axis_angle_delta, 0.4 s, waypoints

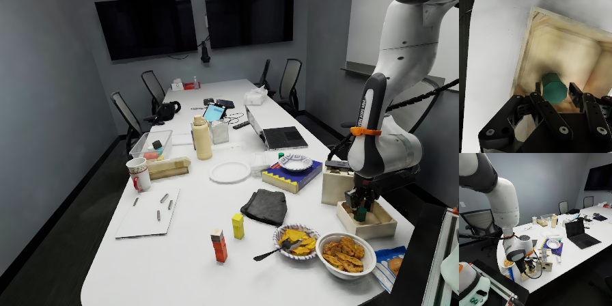R 290 -202 43, 0 0 -100, 46 89 0, 49. Camera 109 562 630, 66 -62 -43, -72 -69 -10

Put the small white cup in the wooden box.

position: 0.5 -0.9 12.9; rotation: 0.06 0.06 1.00 6.8; gripper: 6.2
